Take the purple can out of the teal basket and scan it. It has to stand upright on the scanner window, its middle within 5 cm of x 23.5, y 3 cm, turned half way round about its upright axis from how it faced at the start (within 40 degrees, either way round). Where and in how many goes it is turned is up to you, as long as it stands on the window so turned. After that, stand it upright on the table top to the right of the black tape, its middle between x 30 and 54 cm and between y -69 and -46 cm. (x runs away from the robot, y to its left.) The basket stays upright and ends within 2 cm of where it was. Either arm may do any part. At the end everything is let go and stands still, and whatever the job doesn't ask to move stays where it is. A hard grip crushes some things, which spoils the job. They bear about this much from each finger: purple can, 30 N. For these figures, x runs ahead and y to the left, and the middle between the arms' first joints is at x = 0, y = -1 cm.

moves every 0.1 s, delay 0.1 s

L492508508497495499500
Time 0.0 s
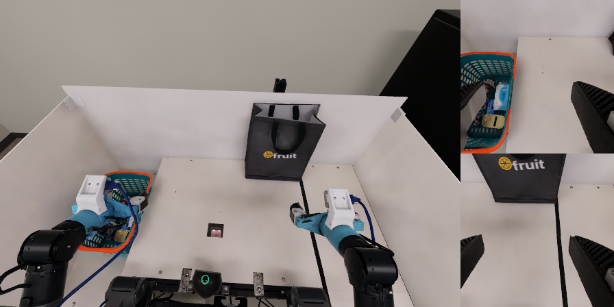C550 R567641316501567574600501498094 L426642321500558581600500500094

L483515516494489497500
L476522522492484496500
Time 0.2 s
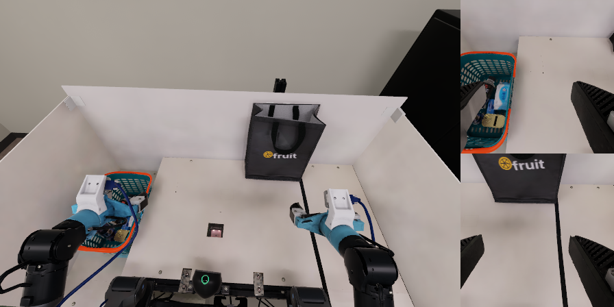C550 R567641316501567574600501498094 L425644322498560580600499504094

L472526525491482496500
L471527523492482496500
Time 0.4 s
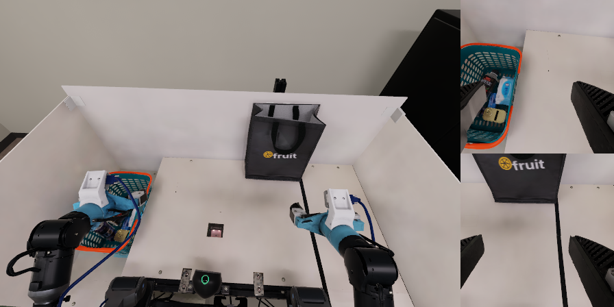C550 R567641316501567574600501498094 L420649327490566574599498516094

L470526521492482496500
L470527519493482496500
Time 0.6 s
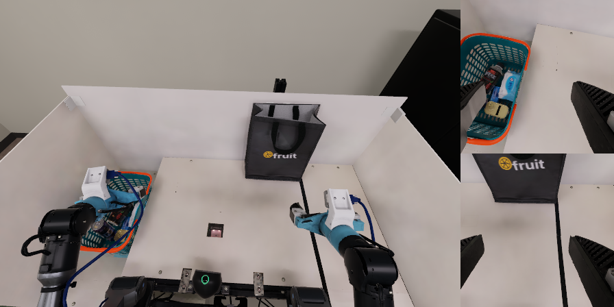C550 R567641316501567574600501498094 L416653331484570570597497526094

L470527518493482496500
L469529516493482496500
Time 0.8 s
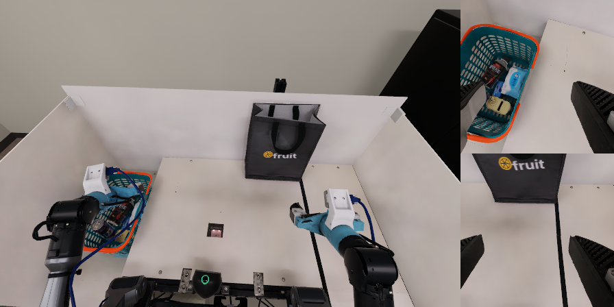C550 R567641316501567574600501498094 L412656333480572566594496533094

L469529514494482496500
L468530512494481496500
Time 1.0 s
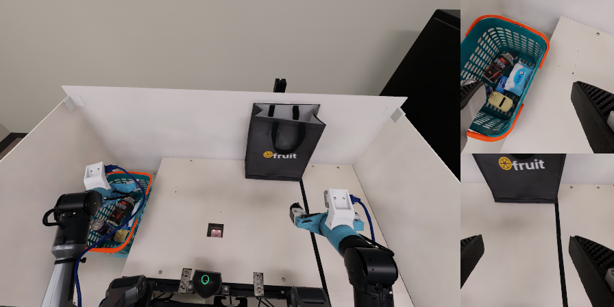C550 R567641316501567574600501498094 L408662336475576560591496542094

L469530510494481496500
L469530508494481497500
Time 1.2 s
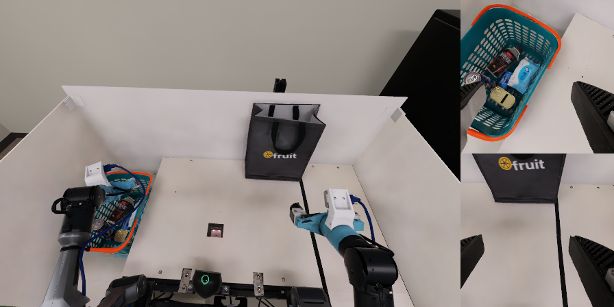C550 R567641316501567574600501498094 L402668339470580552584496554094

L469531506494481497500
L469532504495481497500
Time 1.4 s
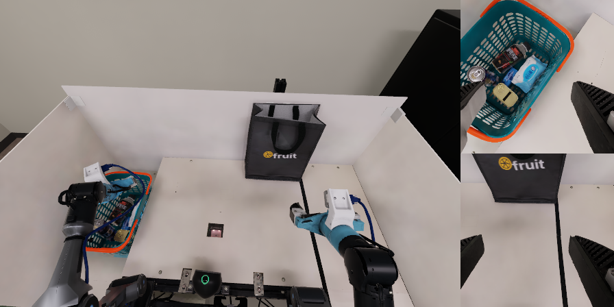C550 R567641316501567574600501498094 L398673340466582546578497562094

L469532502495481497500
L469533500495481497500
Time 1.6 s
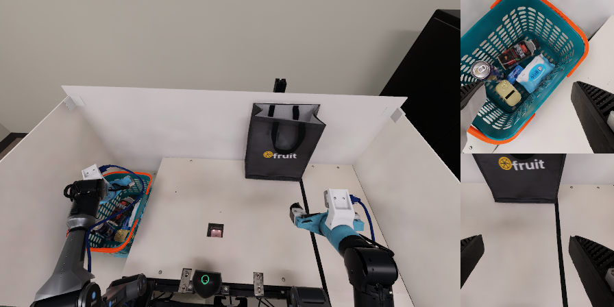C550 R567641316501567574600501498094 L393678341463584540571498570094

L470533498495481497500
L471533496496481497500
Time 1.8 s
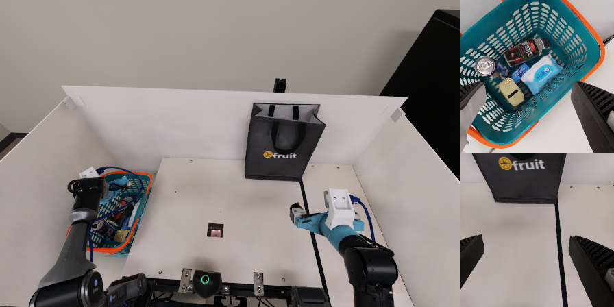C550 R567641316501567574600501498094 L388683341461586533563499578094

L471533495496481497500
L472534493496480497500
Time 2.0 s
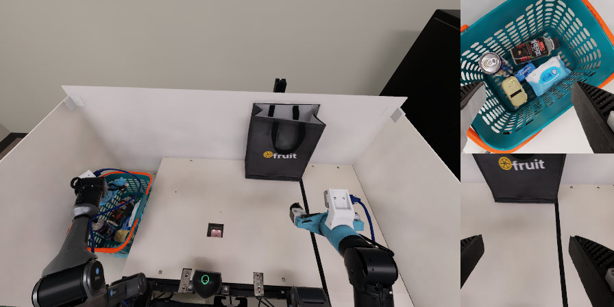C550 R567641316501567574600501498094 L385687341459587528557500582094

L473534492496480497500
L474534490497480497500
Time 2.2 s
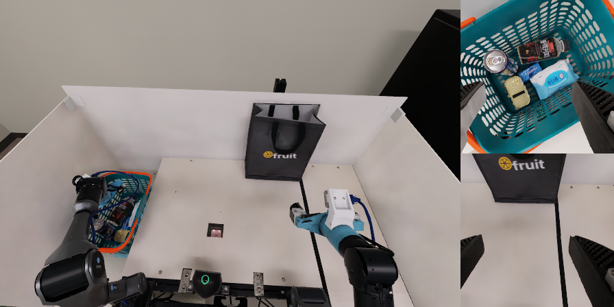C550 R567641316501567574600501498094 L381693340458588521547501588094

L475534488497479498500
L476534487498479498500
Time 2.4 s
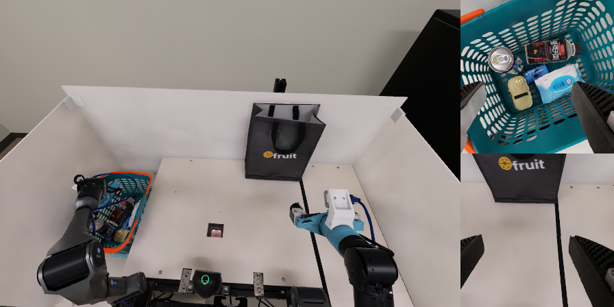C550 R567641316501567574600501498094 L376699339457589513534503594094

L478532486498480498500
L485522490499486499500
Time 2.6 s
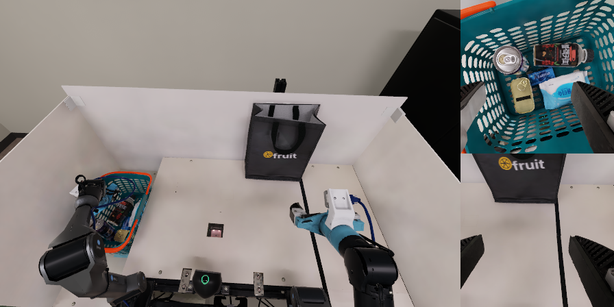C550 R567641316501567574600501498094 L373703337457590508526503597094

L488519491499488499500
L489517491499488499500
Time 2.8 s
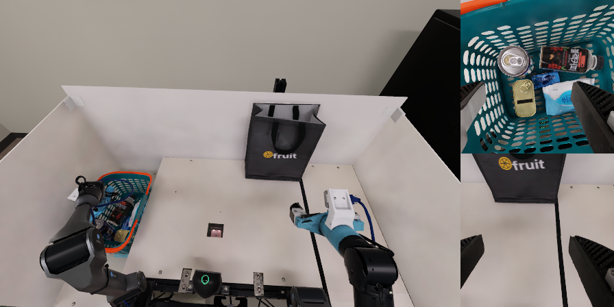C550 R567641316501567574600501498094 L370707336457590505518504598094

L490517491499489499500
L492516491499490499500
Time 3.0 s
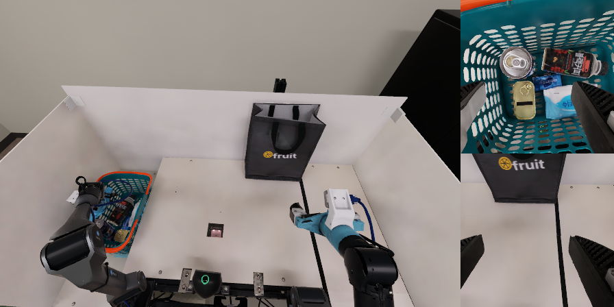C550 R567641316501567574600501498094 L369709335457590502512504599094

L493514492499491500500
L494512493499492500500
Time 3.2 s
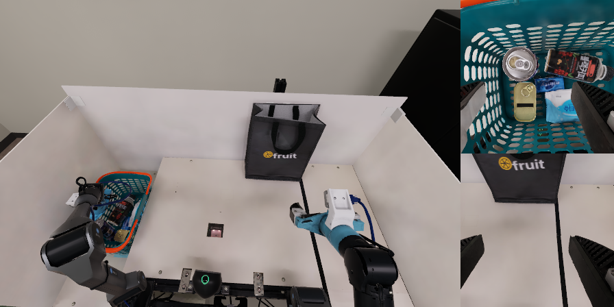C550 R567641316501567574600501498094 L368711335457590500508504600094

L494510493499493500500
L496508494499495499500
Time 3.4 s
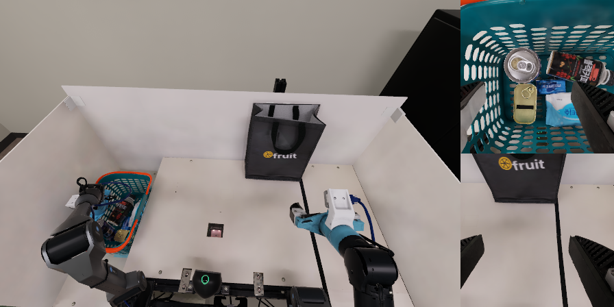C550 R567641316501567574600501498094 L367712334457590498504504600094

L496508494499496499500
L496508494499495500500
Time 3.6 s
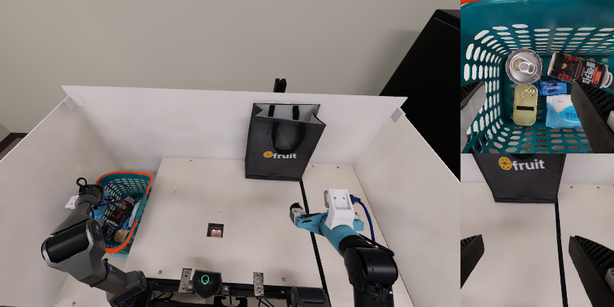C550 R567641316501567574600501498094 L367713334458591497503505600094

L496509494500494500500
L497507494500496500500
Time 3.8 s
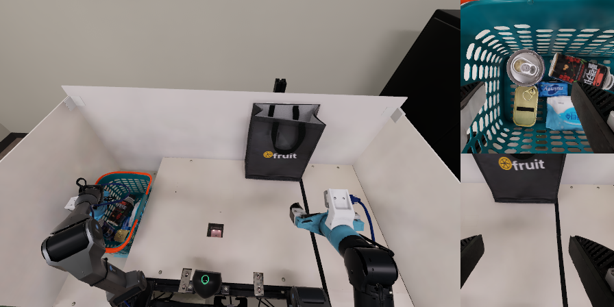C550 R567641316501567574600501498094 L366714333458591496500504600094

L498505495
L499503496
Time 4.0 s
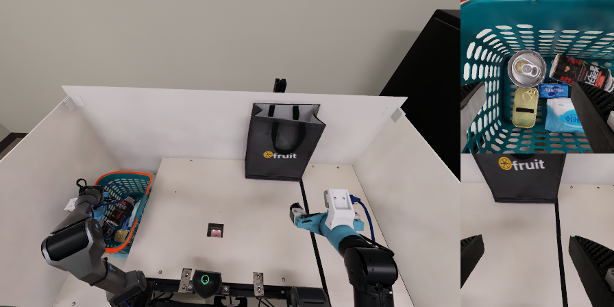C550 R567641316501567574600501498094 L366714333458591496499504600094

L499503497
L499503497
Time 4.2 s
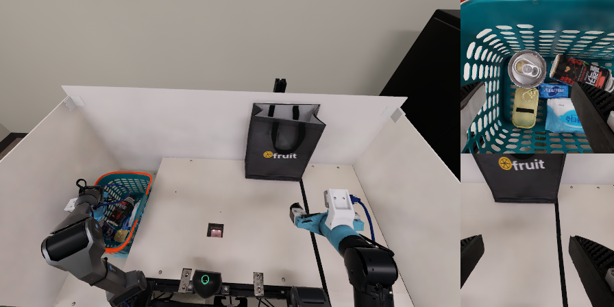C550 R567641316501567574600501498094 L366714333458591496499504600094

L499502498
L500501498
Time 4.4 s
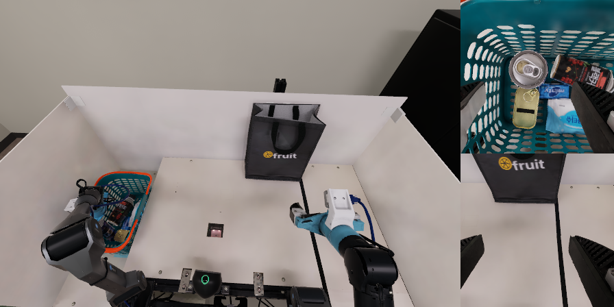C550 R567641316501567574600501498094 L366715333458591495498504600094

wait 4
L494511499
L489521498499499500500
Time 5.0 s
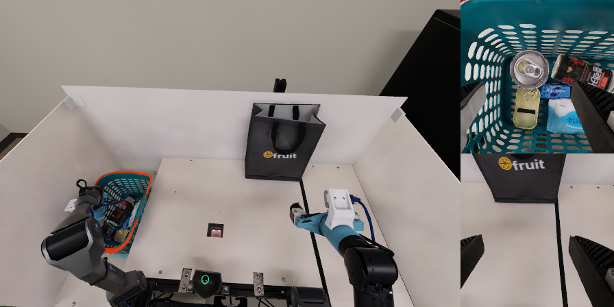C550 R567641316501567574600501498094 L365716332458591495498504600094

L490519499
L491518500500500500494
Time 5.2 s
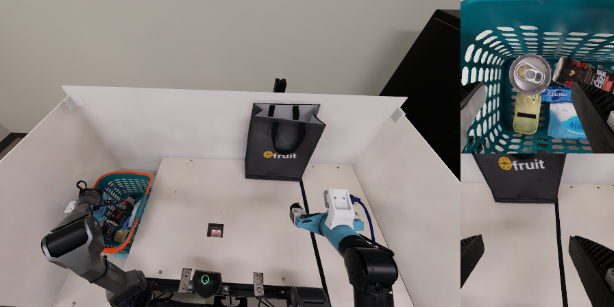C550 R567641316501567574600501498094 L363720332458591494497506600094

L492517501500500500494
L492517501500500500492
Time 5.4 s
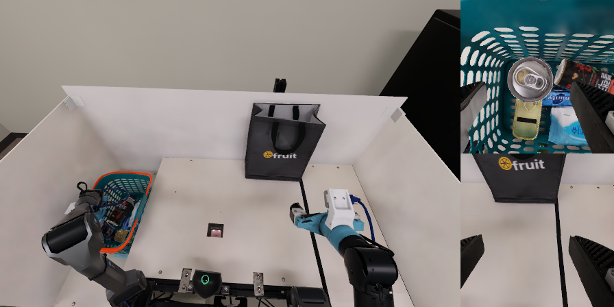C550 R567641316501567574600501498094 L361723332458591494497506600088

L494516500500500500491
L495513500501500500493
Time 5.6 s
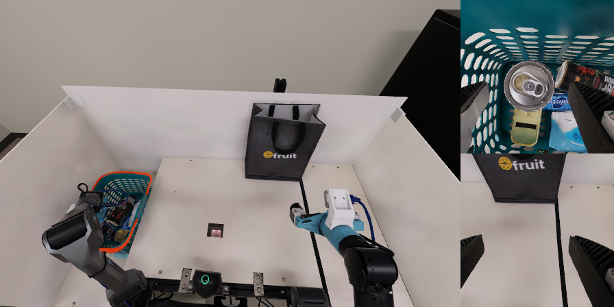C550 R567641316501567574600501498094 L360726332458591494497506600082

L495510501
L496509501
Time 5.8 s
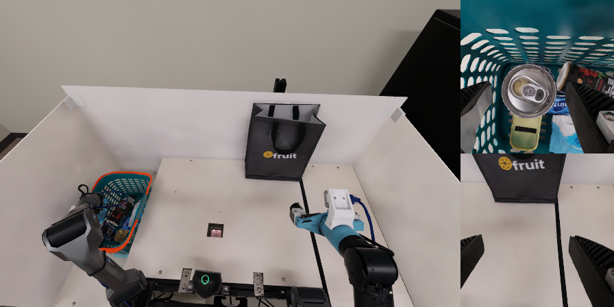C550 R567641316501567574600501498094 L360727332458591494497505600080

L497506501
L498506501
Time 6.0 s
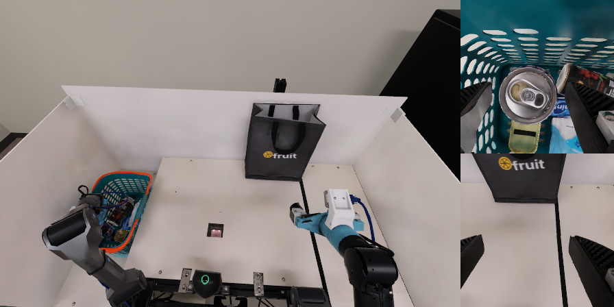C550 R567641316501567574600501498094 L359729332458591494497505600080

L497507500
L497508500
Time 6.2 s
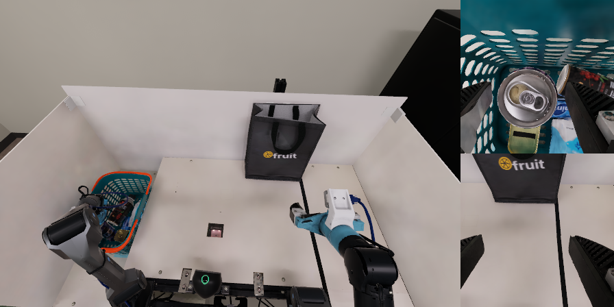C550 R567641316501567574600501498094 L359729332458591494497505600080

L498506500
L500503501
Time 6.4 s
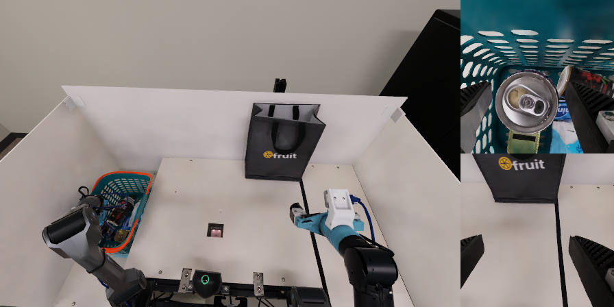C550 R567641316501567574600501498094 L358731332458591494497505600080

L500501501500500500494
L500500501500500500494
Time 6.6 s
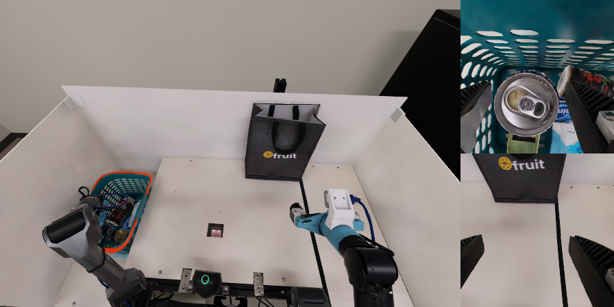C550 R567641316501567574600501498094 L358731332458591494497505600076

L501500501500500500488
L501500501500500500488
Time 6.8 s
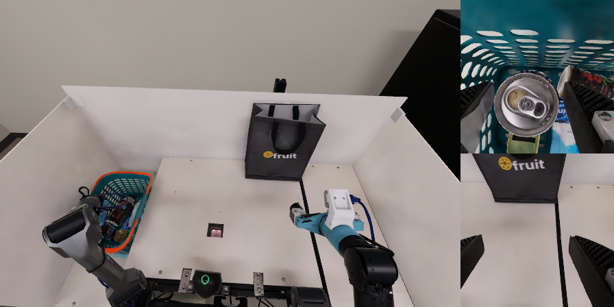C550 R567641316501567574600501498094 L358731332458591494497505600068

L501500501500501500488
L500500500500501500488
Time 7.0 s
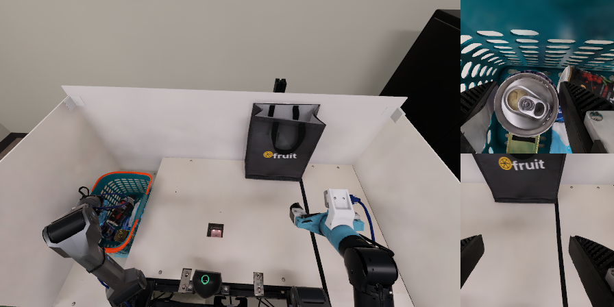C550 R567641316501567574600501498094 L358731332458591494497505600060

L500500500500500500488
L500500500500501500488
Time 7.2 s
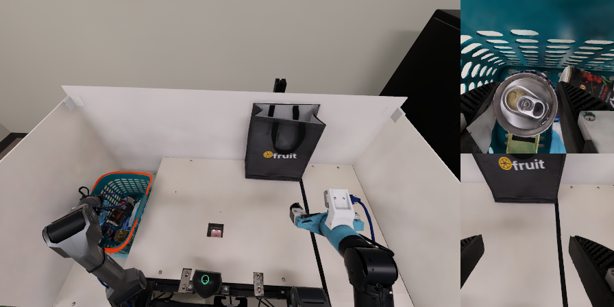C550 R567641316501567574600501498094 L358731332458591494497505600057

L501500500500501500494
L500500500499501500494
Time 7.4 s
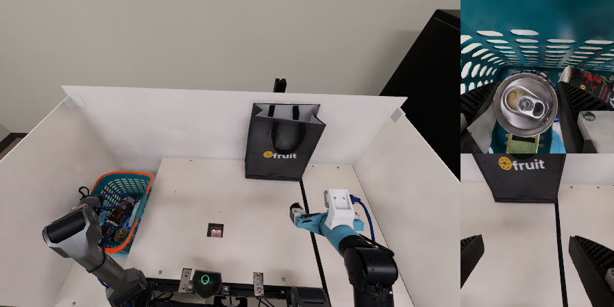C550 R567641316501567574600501498094 L358731332458591494497505600057

L500500500500500500494
L500500500500500500504
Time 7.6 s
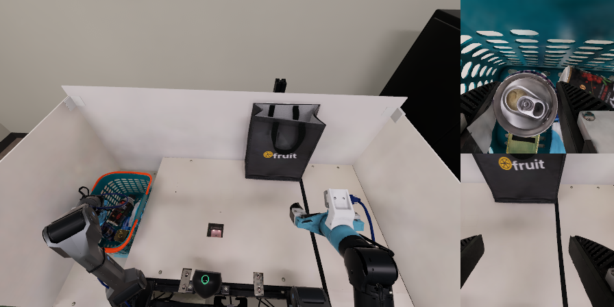C550 R567641316501567574600501498094 L358731332458591494497505600057

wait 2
L500481500500503500500
L500461500500506500500
L501442502500512500500
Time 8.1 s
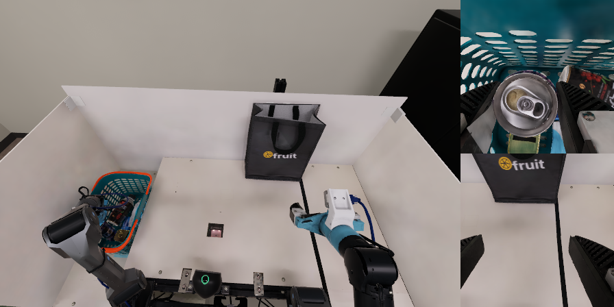C550 R567641316501567574600501498094 L359727332458591496502506600057

L501432502501517500500
L507430503501521499500
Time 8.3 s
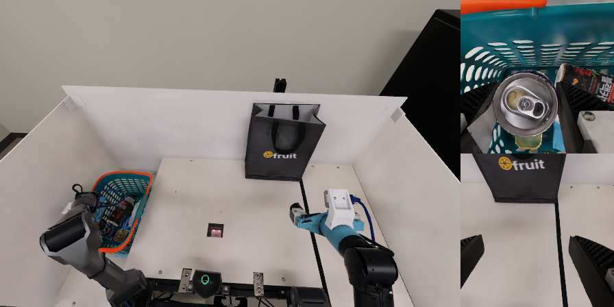C550 R567641316501567574600501498094 L359714332458591500513506599057

L512431504501524499500
L520432505501525499500
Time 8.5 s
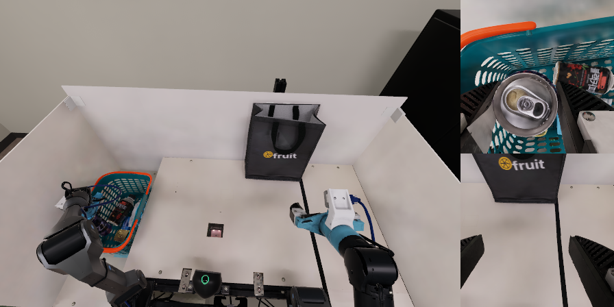C550 R567641316501567574600501498094 L361703331459591506527506596057

L524433506502525500500
L532437506503525501500
